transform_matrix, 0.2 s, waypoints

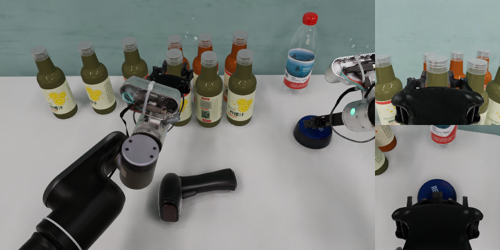R 585 -275 59, 63 7 -77, 11 -99 0, 0. L 661 48 176, 97 -25 1, -25 -97 0, 36. Camera 110 25 588, 68 0 -73, -4 -100 -4
right matrix: 0.765 0.110 0.635 0.585 0.084 -0.994 0.071 -0.275 0.639 -0.001 -0.769 0.059; gripper: 0.000
left matrix: -0.007 -0.248 0.969 0.661 0.002 -0.969 -0.248 0.048 1.000 0.001 0.007 0.176; gripper: 0.036

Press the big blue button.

right matrix: 0.764 0.108 0.636 0.586 0.083 -0.994 0.069 -0.275 0.640 0.000 -0.768 0.060
left matrix: -0.005 -0.250 0.968 0.663 0.002 -0.968 -0.250 0.047 1.000 0.000 0.005 0.171; gripper: 0.000
